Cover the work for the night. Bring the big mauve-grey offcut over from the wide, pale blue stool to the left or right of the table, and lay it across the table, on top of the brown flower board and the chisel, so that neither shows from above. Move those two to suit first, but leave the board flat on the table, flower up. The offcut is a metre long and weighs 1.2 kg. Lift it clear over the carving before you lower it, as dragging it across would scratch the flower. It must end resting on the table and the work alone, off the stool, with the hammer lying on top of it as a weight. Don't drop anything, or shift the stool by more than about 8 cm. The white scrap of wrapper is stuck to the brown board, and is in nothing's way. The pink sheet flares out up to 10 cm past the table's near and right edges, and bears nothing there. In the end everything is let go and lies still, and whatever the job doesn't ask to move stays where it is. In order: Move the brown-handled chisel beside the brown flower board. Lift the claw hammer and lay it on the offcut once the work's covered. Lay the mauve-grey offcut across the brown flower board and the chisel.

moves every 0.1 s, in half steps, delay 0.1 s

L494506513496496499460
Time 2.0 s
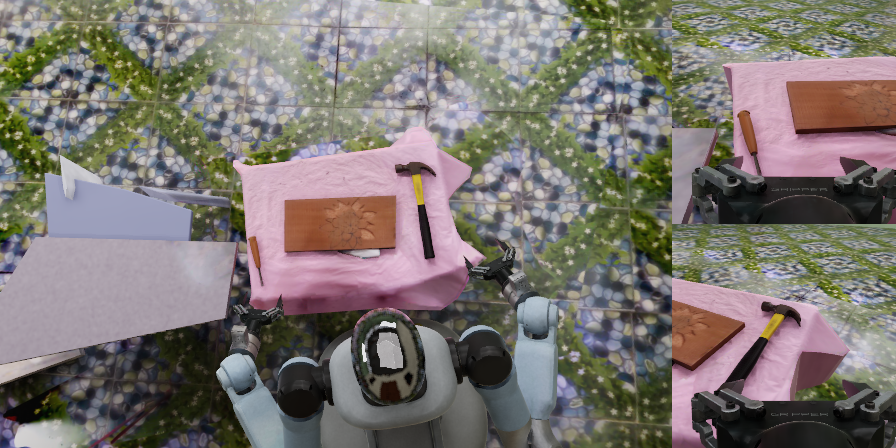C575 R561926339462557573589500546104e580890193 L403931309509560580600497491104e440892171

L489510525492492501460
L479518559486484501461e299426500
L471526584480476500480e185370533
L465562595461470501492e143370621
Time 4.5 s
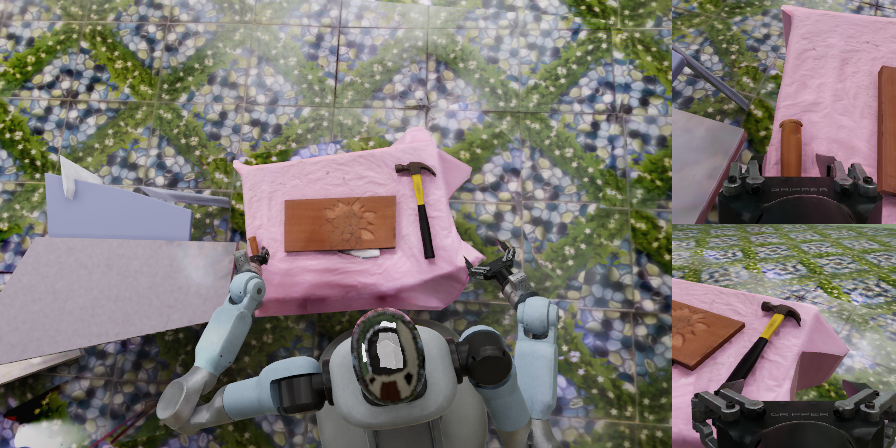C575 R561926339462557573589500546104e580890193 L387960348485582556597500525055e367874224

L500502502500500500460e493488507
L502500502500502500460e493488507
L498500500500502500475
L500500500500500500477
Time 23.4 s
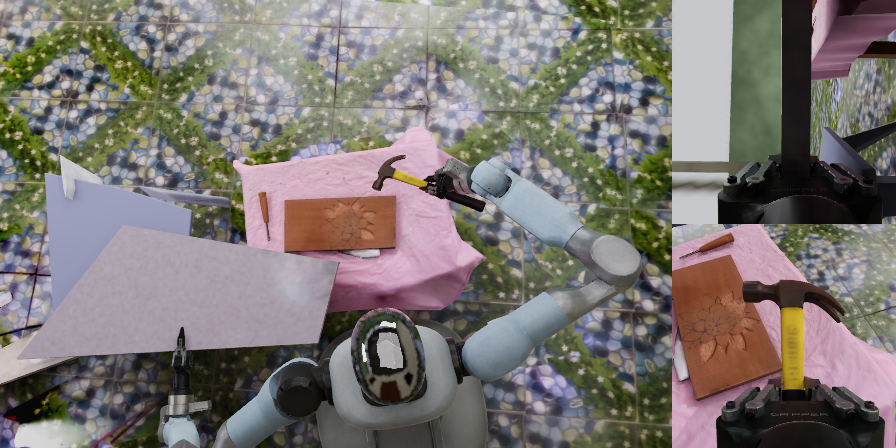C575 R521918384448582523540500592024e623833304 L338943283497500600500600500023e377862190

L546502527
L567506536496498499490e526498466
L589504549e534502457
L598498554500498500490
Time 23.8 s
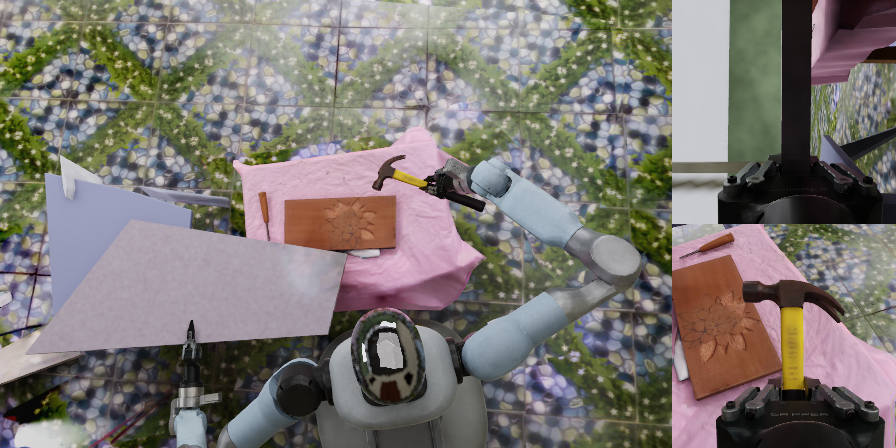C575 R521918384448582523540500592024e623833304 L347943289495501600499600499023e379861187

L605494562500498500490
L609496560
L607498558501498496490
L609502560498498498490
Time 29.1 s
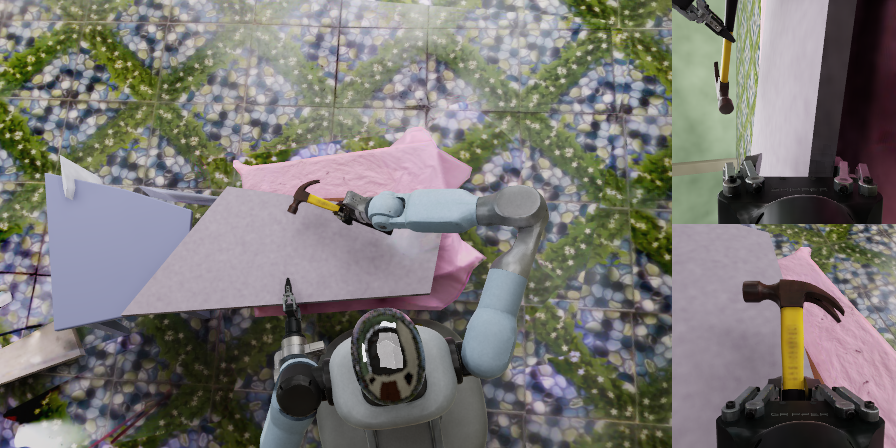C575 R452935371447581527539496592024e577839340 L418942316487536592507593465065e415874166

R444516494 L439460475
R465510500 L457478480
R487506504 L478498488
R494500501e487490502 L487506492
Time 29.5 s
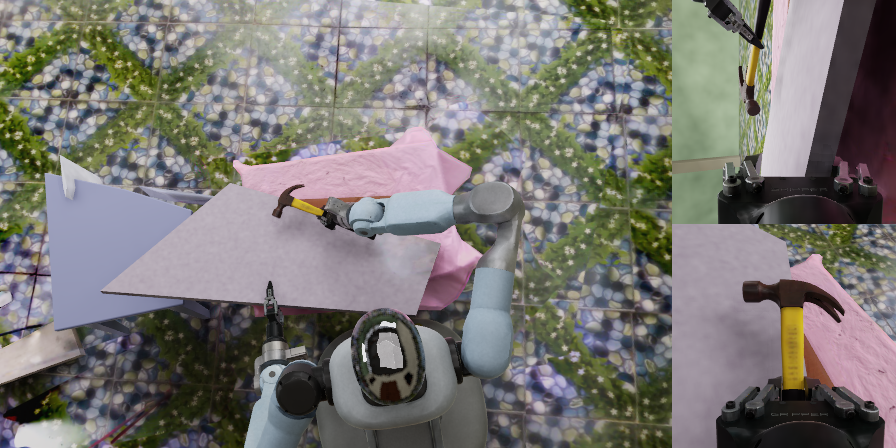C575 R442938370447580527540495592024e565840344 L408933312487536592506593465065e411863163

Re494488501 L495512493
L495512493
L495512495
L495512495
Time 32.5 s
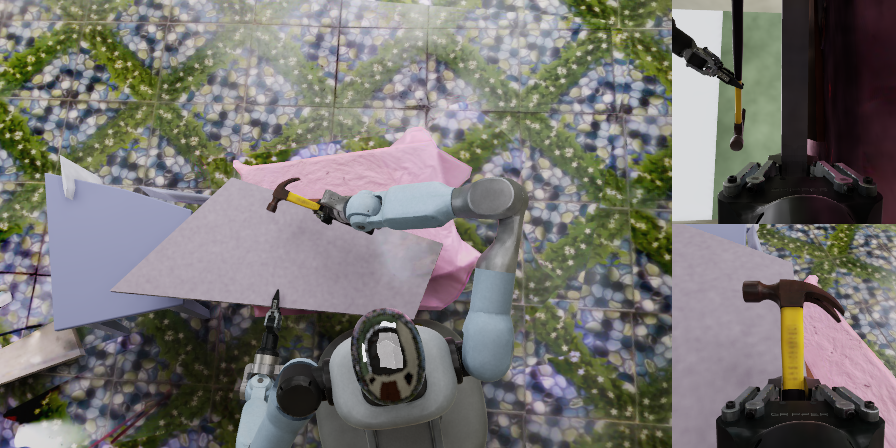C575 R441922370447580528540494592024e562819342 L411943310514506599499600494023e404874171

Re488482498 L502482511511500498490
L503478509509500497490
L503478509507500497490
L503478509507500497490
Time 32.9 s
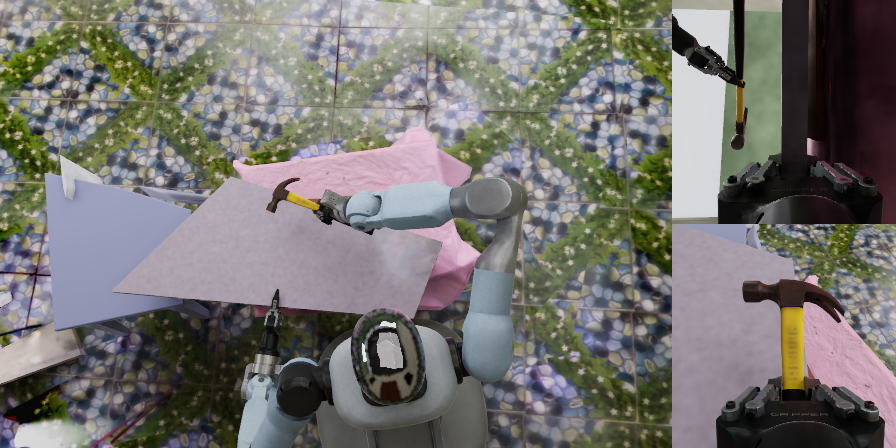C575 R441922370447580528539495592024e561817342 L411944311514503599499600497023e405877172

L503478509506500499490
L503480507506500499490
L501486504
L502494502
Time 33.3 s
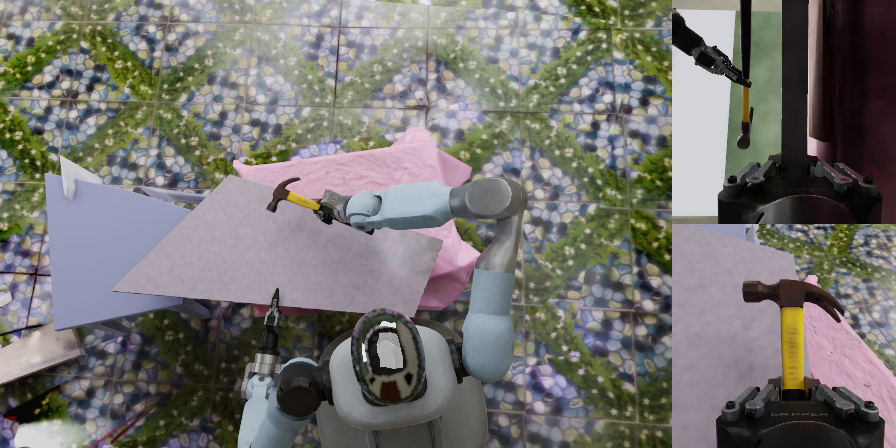C575 R441922370447580528540494592024e561817342 L411942311514501599500600499023e405877172

hold
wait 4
L499498504500498500490
L501500506500496500490
L501502514500488500490
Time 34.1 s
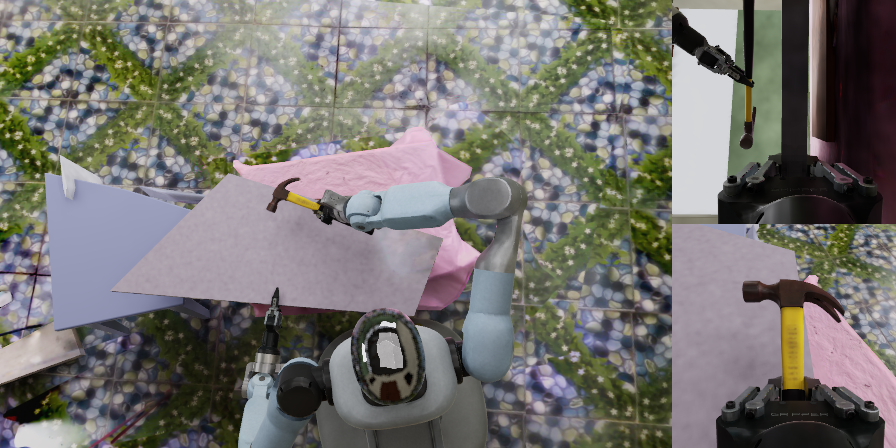C575 R441922370447580528540495592024e561817342 L411941312513500599500600500023e405877172

L503506519498484500490
L504504523500480500490
L507502528500478500490
L505502527500478498490
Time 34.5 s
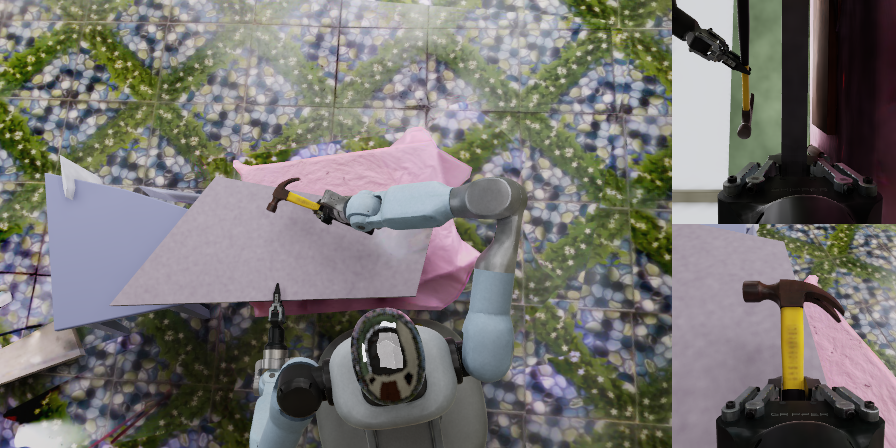C575 R441922370447580528540495592024e561817342 L411941316499500600499600500023e413882172

L508500524500482498490
L509500518500488500490
L506500511500494500490
L505502507
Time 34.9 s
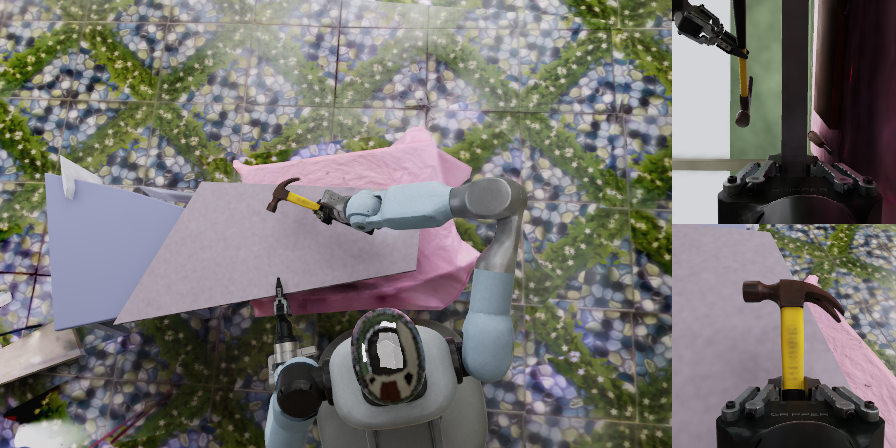C575 R441922370447580528540495592024e561817342 L412941320487500599500600500023e421888172

L504502503
L504502501
L504504501
L504504501
hold
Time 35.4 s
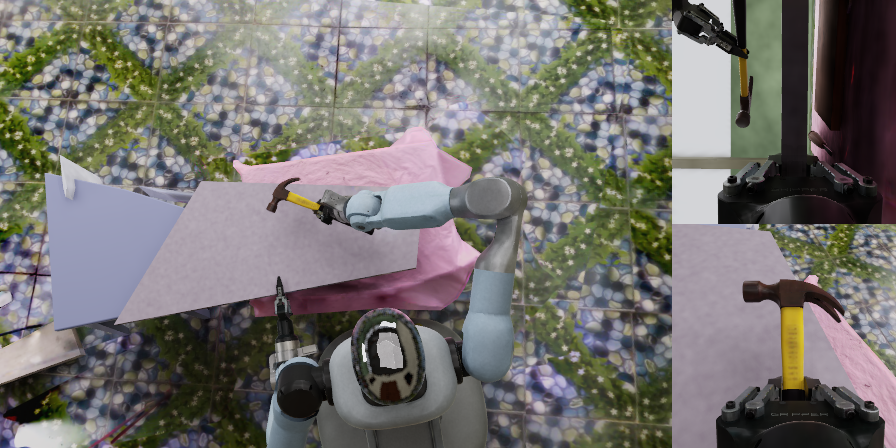C575 R441922370447580528540495592024e561817342 L412941321487500599500600501023e421889172

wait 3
L509502508
L516502515
L533504530498500502490
L547506543496500501490
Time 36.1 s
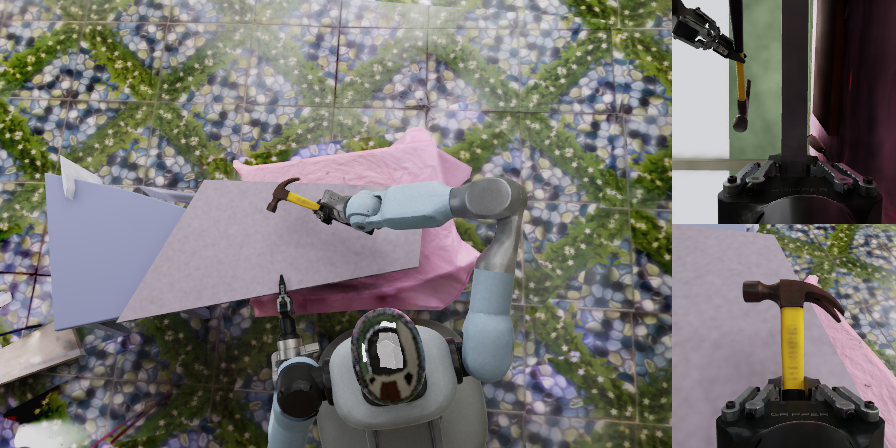C575 R441922370447580528540495592024e561817342 L414942323487501599499600499023e422891173

L556506551498500502490
L556506551498500502490
L536510535
L523516520
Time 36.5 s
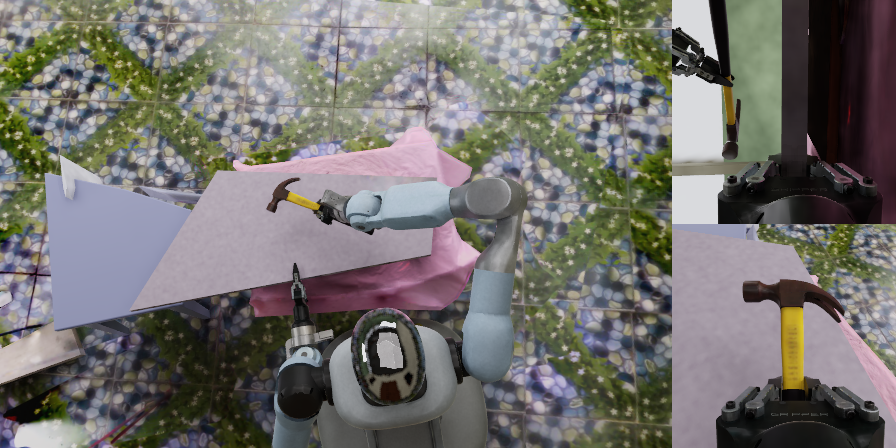C575 R441922370447580528540495592024e561817342 L425944332487503599498600496023e426898178

L508520510498500502490
L502524502
L500522500
L502518500
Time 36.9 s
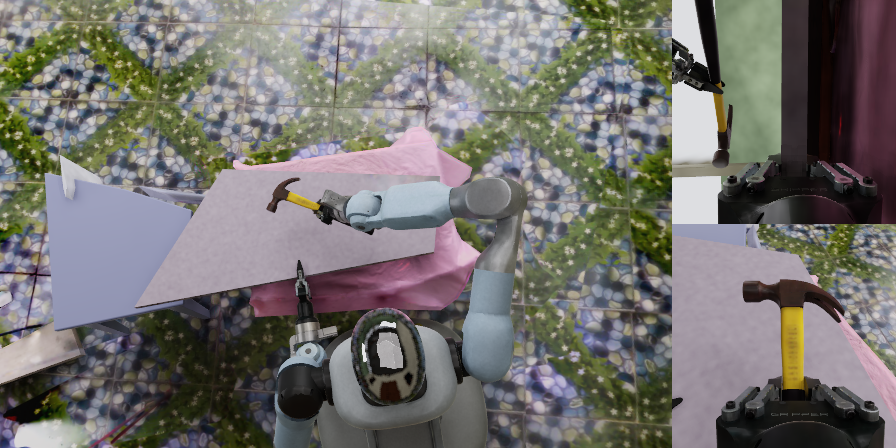C575 R441922370447580528540495592024e561817342 L426948334486505599498600495023e427900180

L502508500e487502506
L502508498e485500505
L502506498
L502506498
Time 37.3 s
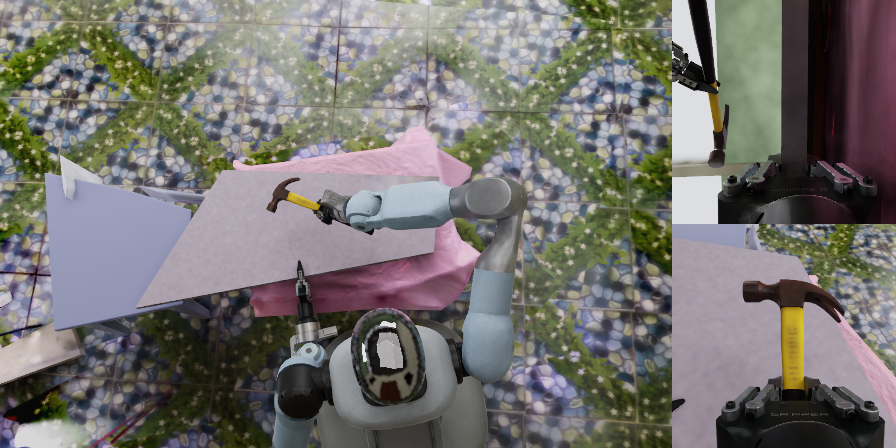C575 R441922370447580528540495592024e561817342 L426950334486504599498600496023e426901182

L502504498
L500504498
L500504498
L500504498
L502504498
L502504498
L500504498
hold
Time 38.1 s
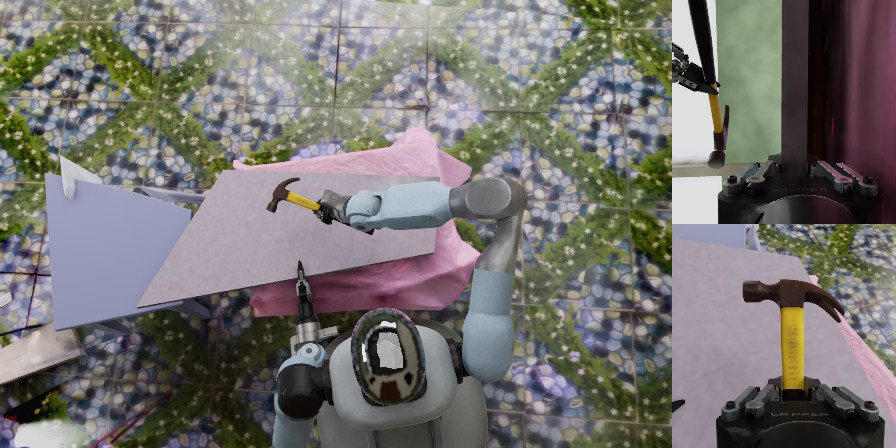C575 R441922370447580528540495592024e561817342 L426950334487504599498600496023e425901182

hold
L500502502491500496519
L500500502483498491519
L497500504469498490535
L497508506455500492523
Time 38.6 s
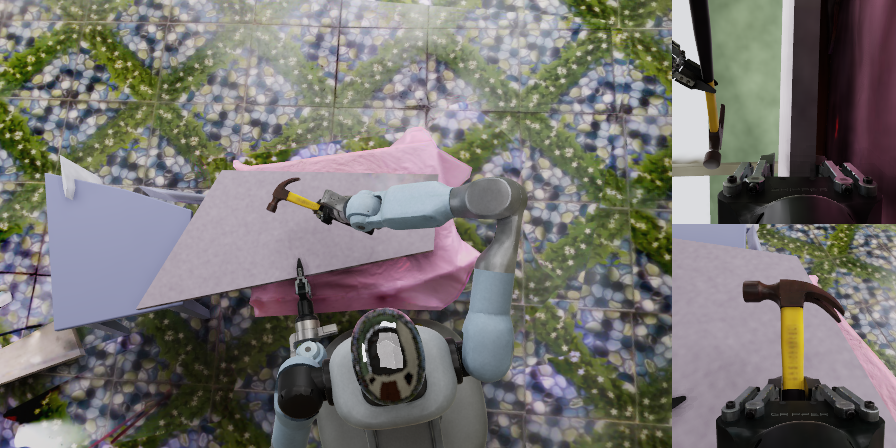C575 R441922370447580528540495592024e561817342 L426949335486509599501600491037e425900181

L498500510452500493530
L499498514451500491519
L499498516455500492524
L499494518460500495515
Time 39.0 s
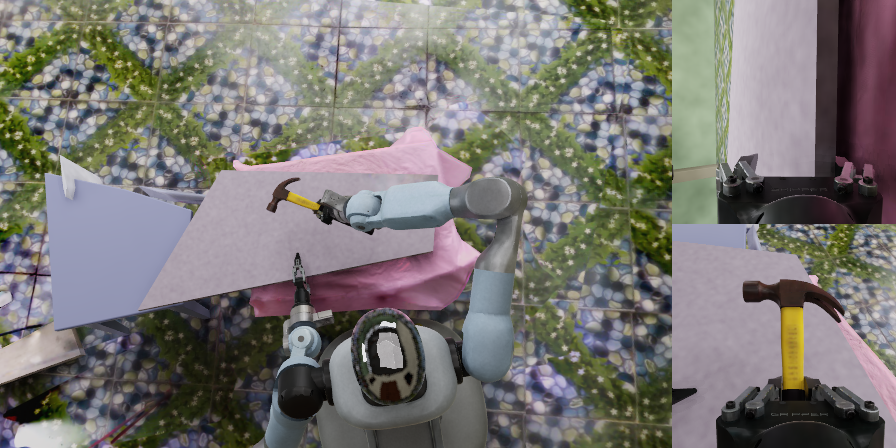C575 R441922370447580528540495592024e561817342 L426952336488545589507589456075e417899183

L499500508466500496509
L500502500470500495500e495534550
L502506488482500497500e515520517
L501502486
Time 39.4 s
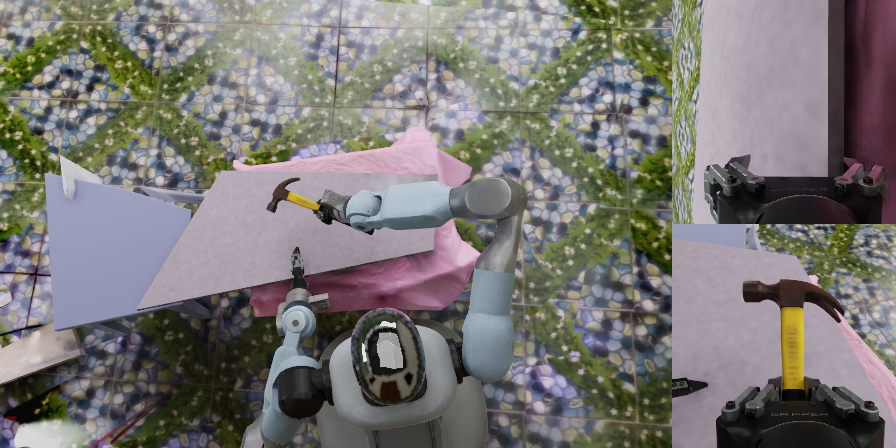C575 R441922370447580528540495592024e561817342 L426952338490567574509575434090e411905194

L500510476
L501514474
L500512480e517498485
L499512486e516502493
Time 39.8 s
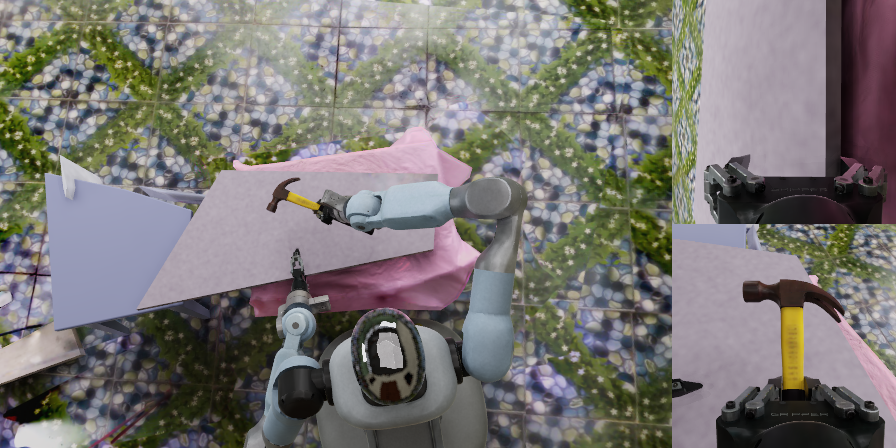C575 R441922370447580528540495592024e561817342 L426951336490566574509575434090e413905193

L498512489
L498512489
L498512489
L497510491
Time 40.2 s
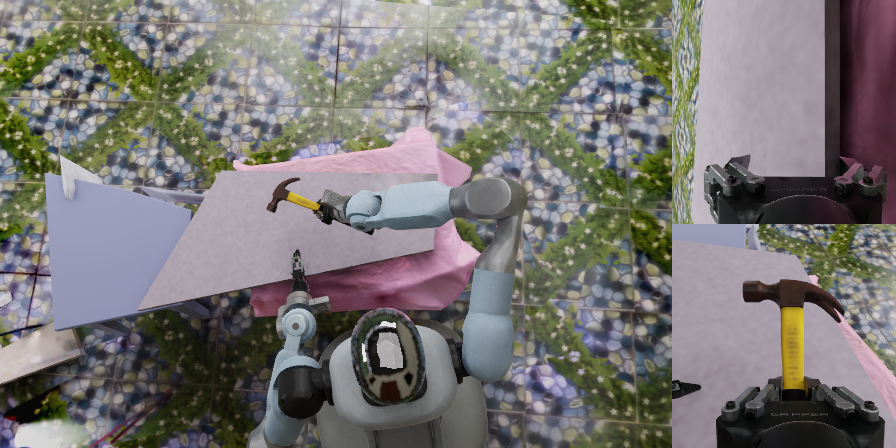C575 R441922370447580528540495592024e561817342 L427951335490567574509574434090e414905192

L499508496
L498504498
hold
hold
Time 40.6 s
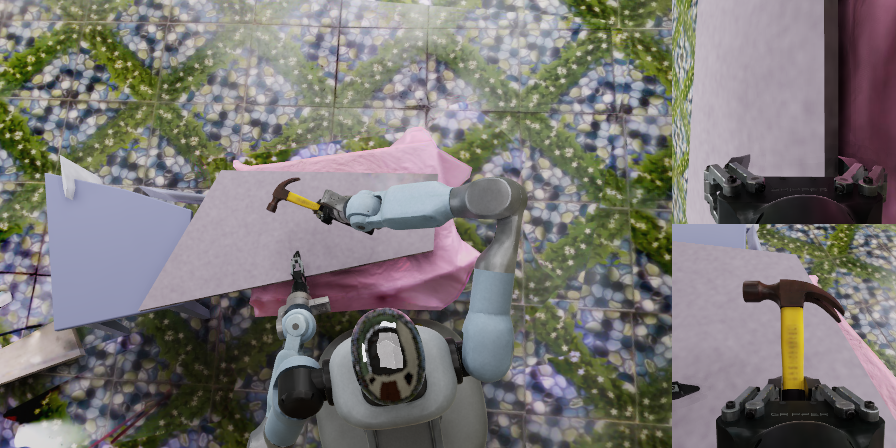C575 R441922370447580528540495592024e561817342 L426952334490568573510573433090e415905191

hold
L501500496
L501500492
R492510501 L502500486
R484518499 L503498482
R468540498 L504500476
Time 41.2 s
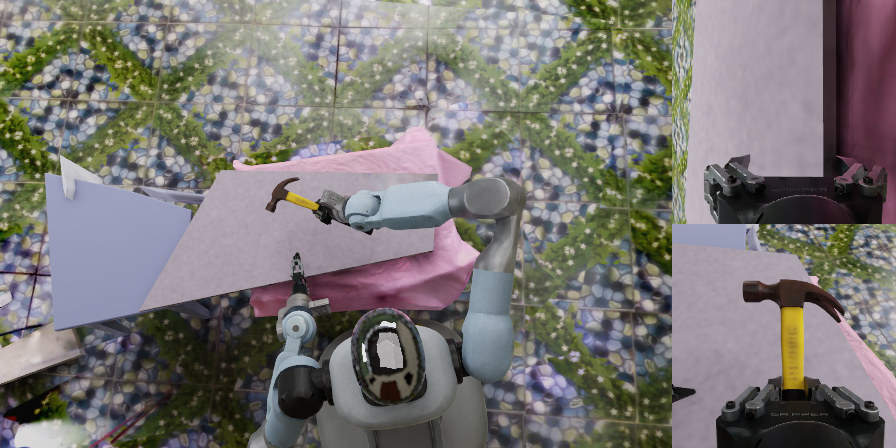C575 R441922370447580528540495592024e560817342 L426952333490568573510574433090e415904190

R453554500 L507500475e517484473
R447562499 L508498469e518480467
R447562501 L509498461
R463546503e472564507 L508502465
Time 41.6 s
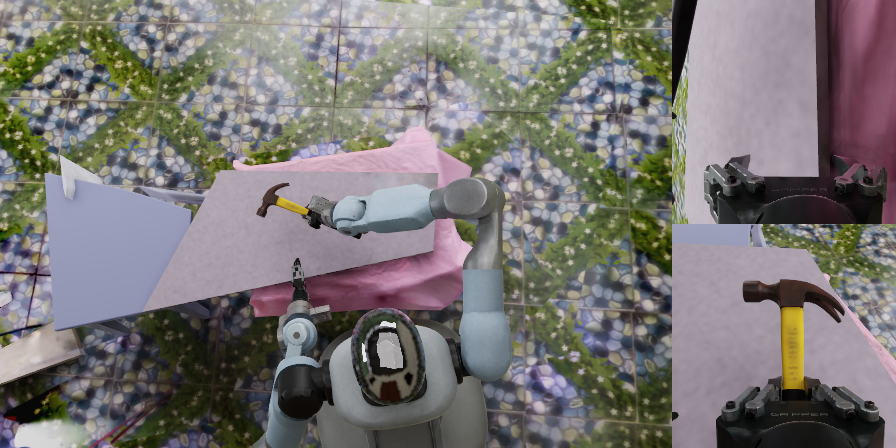C575 R431931369447580527539495592024e550824344 L427951329489567573510574434090e417901185

R479530502e491556504 L507504473
R489512502 L505504485
R496504499 L505506493
L505506497
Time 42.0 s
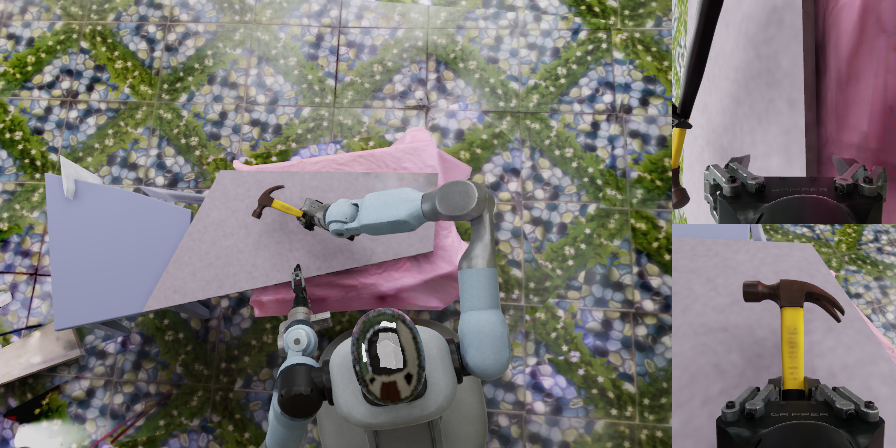C575 R426938370447580528540495592024e546833345 L427951324489567573510574433090e418897180

L505506497
L505506497
L505506497
L505506497
L503504496
L502504498
L500502498
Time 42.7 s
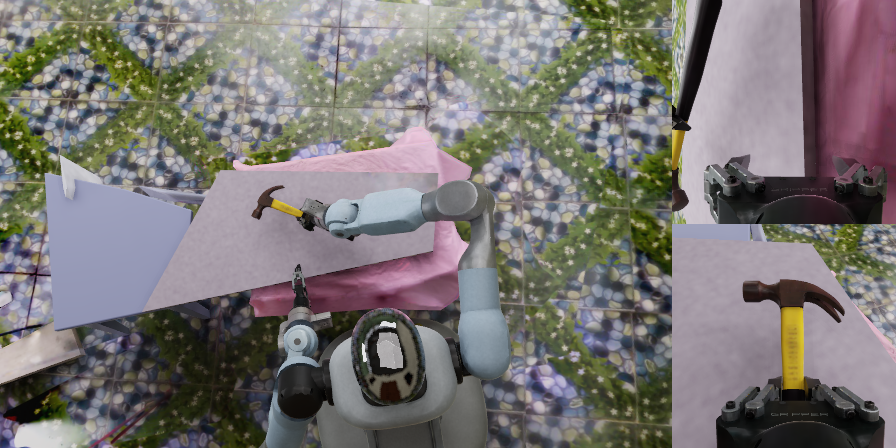C575 R426938369447580528540495592024e546834345 L428951324490568573510574433090e418897180

hold
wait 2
R500508500 L492494497
R500518500 L485488493502500500500
R500536502 L466474486508500501500
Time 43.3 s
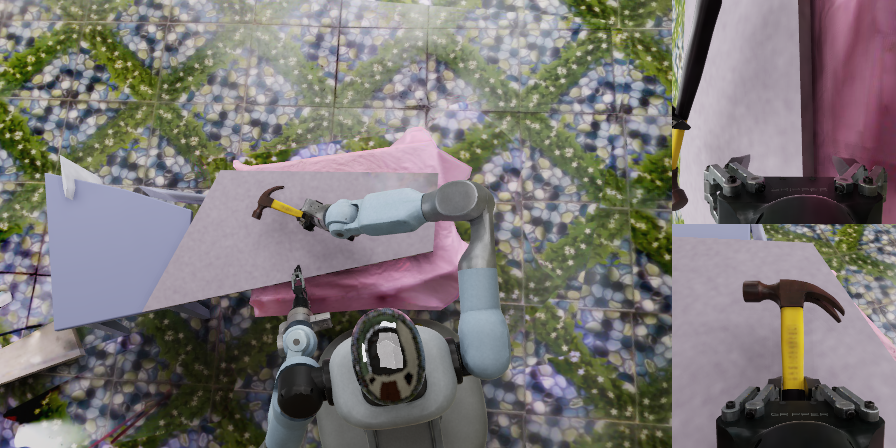C575 R426939369447580528540495592024e546835345 L427951323490568573510574433090e418895179

R500550500500500498490 L451464479510500502500
R502548498e500550500 L438460471509500504500
R500536500e506550499 L434454470509500504500
R500520502 L436458470509498504500
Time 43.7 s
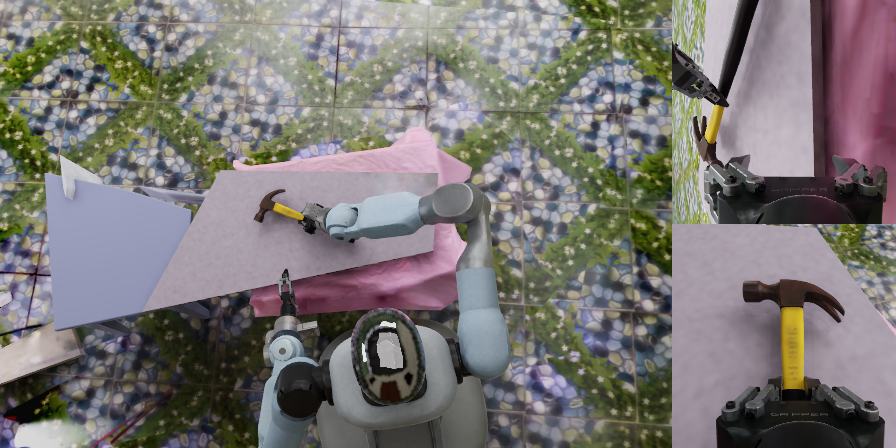C575 R426947369448581528539494592024e545841345 L418944319490562578509578438090e417885172

R500510502 L440460473509498504500
R498504502 L457474478506498501500
L470482486
L487490496
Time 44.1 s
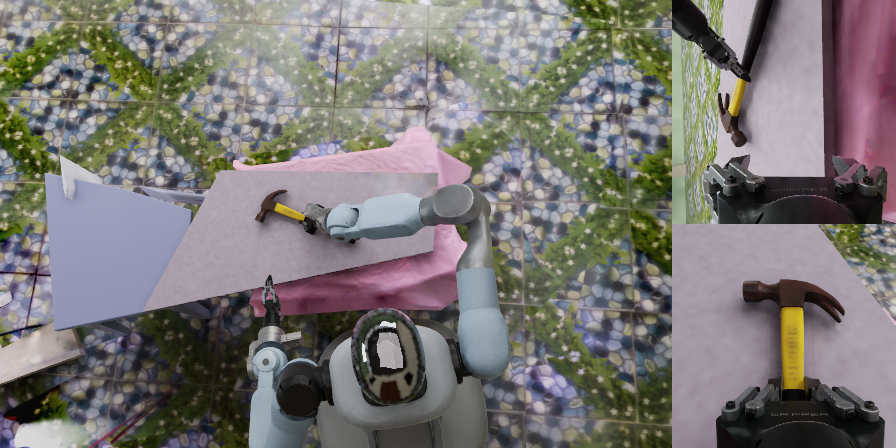C575 R426949370448581528540494592024e545844345 L408938314489558581508581443090e418875165

Re504510499 L494494499
Re504510499
hold
hold
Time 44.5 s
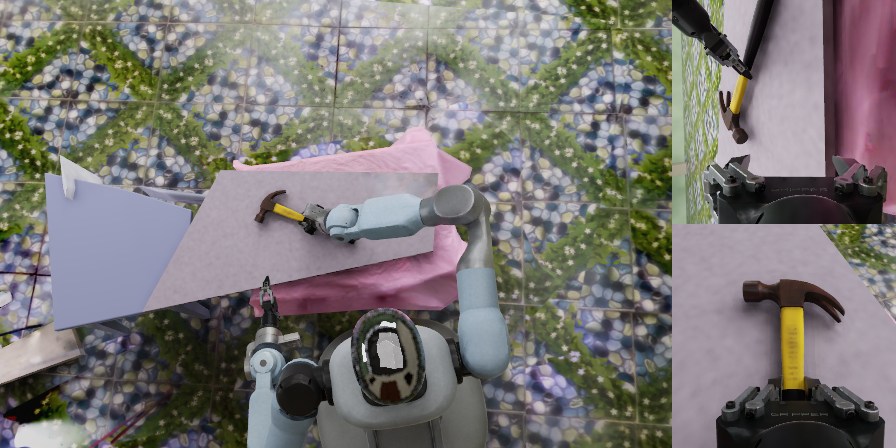C575 R426949369448581528539494592024e545845345 L406937314489558581508581443090e418873165

hold
hold
R502498500500500500527
R500498500500500500528
R500500498498500500524
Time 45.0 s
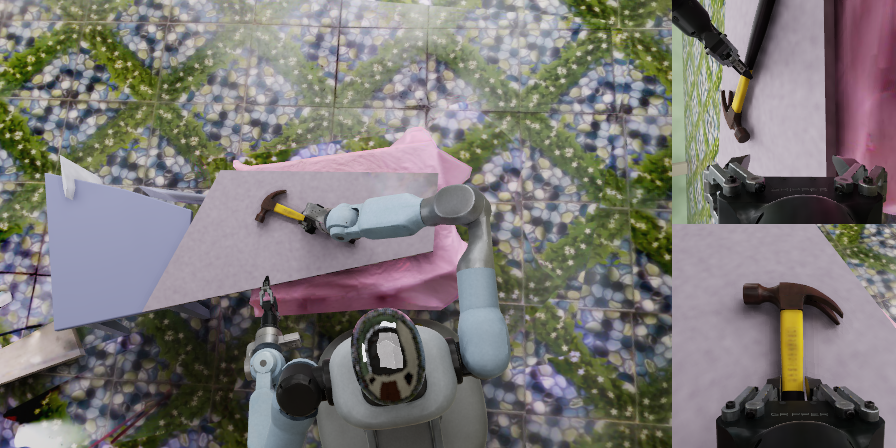C575 R426949370447580528540494592035e546845345 L407936314489558581509582443090e418873164

R503506494498498498507
R505492495
R507478495
R513448494e528480501
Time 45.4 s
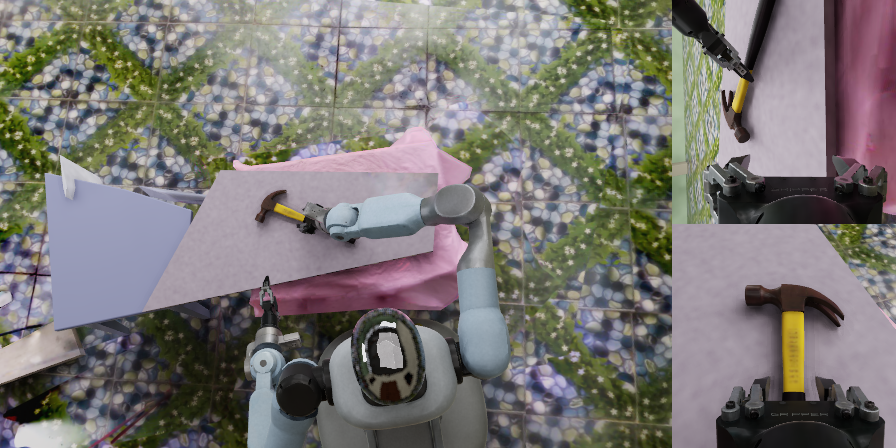C575 R426947369448581527539494592050e547844345 L407936314489558581509582443090e418873164

R516424491e536468500
R514408488
R515404484
R512426488
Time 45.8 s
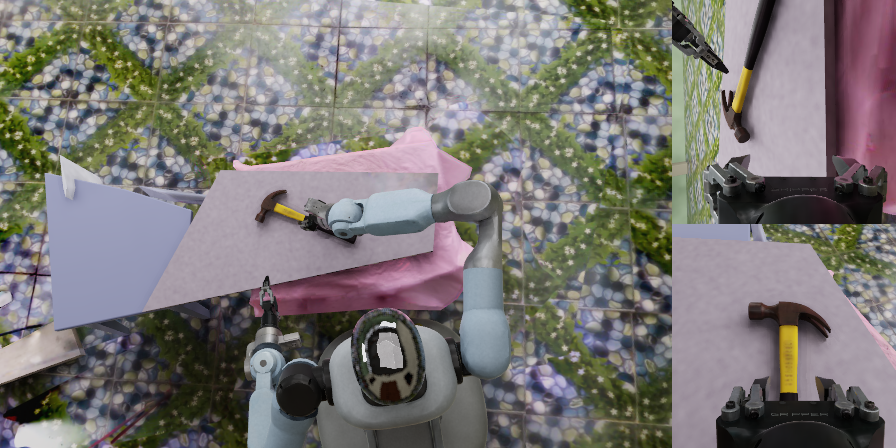C575 R429932368448581527540494592050e553837345 L407936314489558581509582443090e418873164

R508450491
R505480493e500468498
R502494498e496476497
R502502498
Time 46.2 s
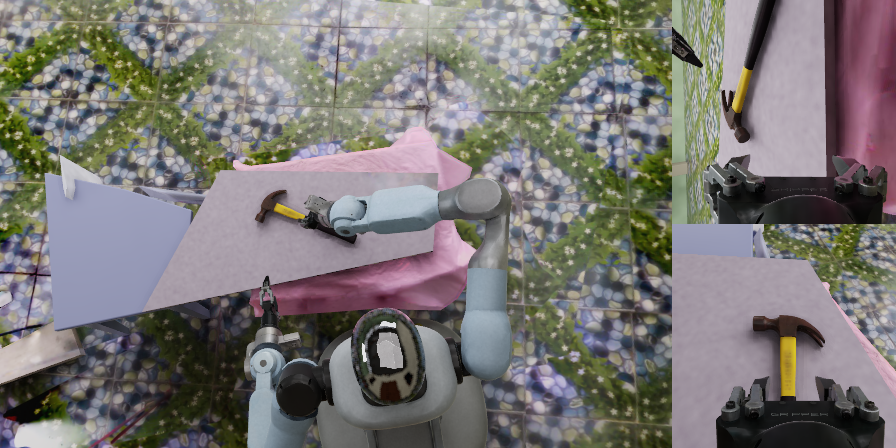C575 R431923367447580528539494592050e556830344 L407936314489558581509582443090e418873164

R503504496
R501502496
R501502496
hold
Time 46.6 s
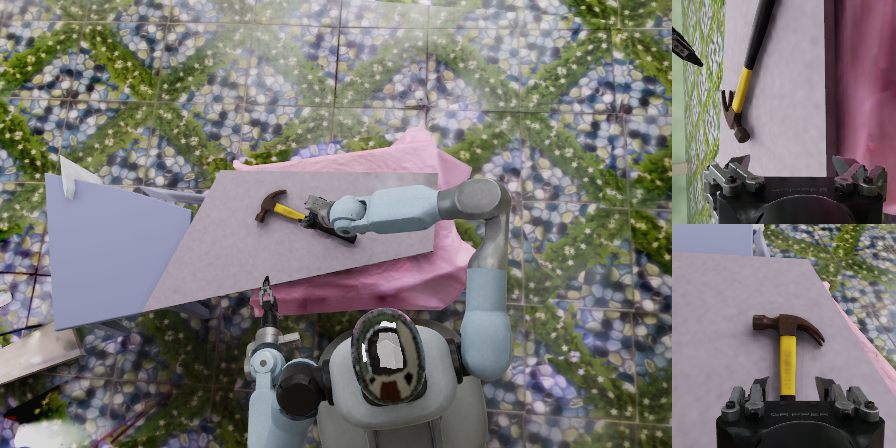C575 R431923367448581528539494592050e555829344 L407936314489558581509582443090e418873164

hold
hold
hold
hold
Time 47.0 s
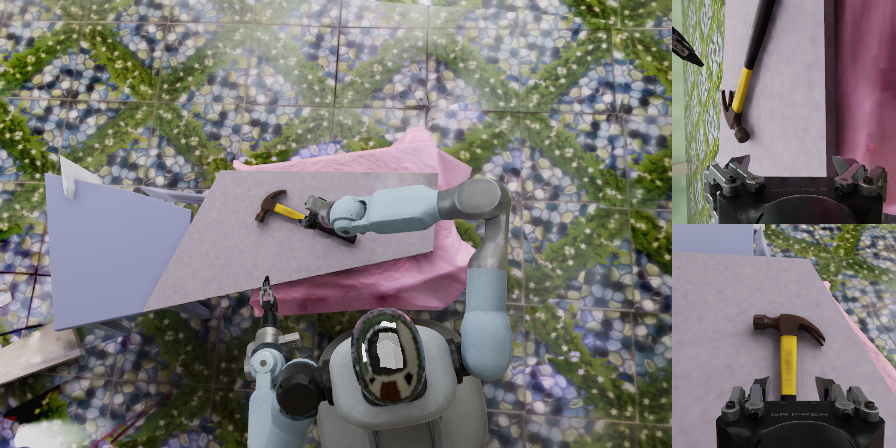C575 R431923367448581527539494592050e555829344 L407936314489558581509582443090e418873164

hold
hold
hold
hold
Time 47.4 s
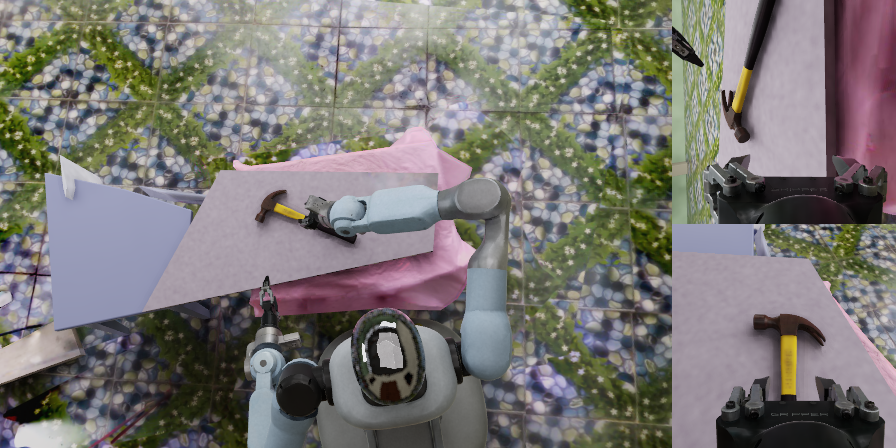C575 R431924367448581527539494592050e555829344 L407936314489558581509582443090e418873164

done
